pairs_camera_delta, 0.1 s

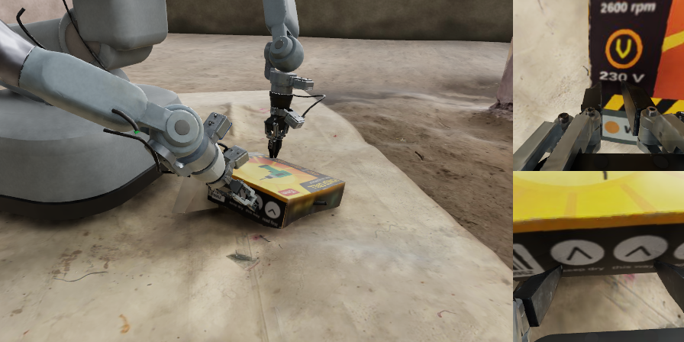R -31 79 921, 38 52 77, 76 30 -58, 88. L 52 -47 1174, -10 94 34, -61 21 -76, 19. Camera 532, 0 -91 -41

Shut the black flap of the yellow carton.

R: position x=+2 y=+1 z=+1 rotation rx=-0.2 ry=+0.0 rz=-0.1 grip=-1 | L: position x=+0 y=+0 z=+0 grip=+1
